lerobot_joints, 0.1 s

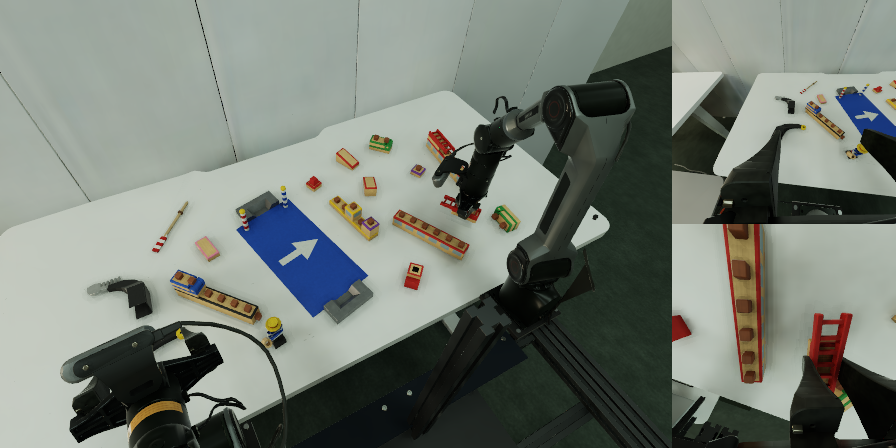R joints -17 97 -41 -1 35 -47, 245 -388 55, 2 -1 -100, 51 -86 2, 31. L joints 0 0 -28 6 63 -3, 112 329 288, 86 9 -51, 8 -100 -4, 100. Camera -179 207 804, 55 -30 -78, -48 -88 0
{"right_j1.pos": -17.3, "right_j2.pos": 97.3, "right_j3.pos": -41.5, "right_j4.pos": -1.4, "right_j5.pos": 35.3, "right_j6.pos": -47.3, "right_grip.pos": 31, "left_j1.pos": -0.4, "left_j2.pos": -0.3, "left_j3.pos": -28.5, "left_j4.pos": 6.5, "left_j5.pos": 63.0, "left_j6.pos": -3.4, "left_grip.pos": 100}

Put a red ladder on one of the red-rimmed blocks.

{"right_j1.pos": -8.8, "right_j2.pos": 85.0, "right_j3.pos": -32.2, "right_j4.pos": -1.7, "right_j5.pos": 39.5, "right_j6.pos": -35.2, "right_grip.pos": 0, "left_j1.pos": -0.4, "left_j2.pos": -0.3, "left_j3.pos": -28.5, "left_j4.pos": 6.5, "left_j5.pos": 63.0, "left_j6.pos": -3.4, "left_grip.pos": 100}
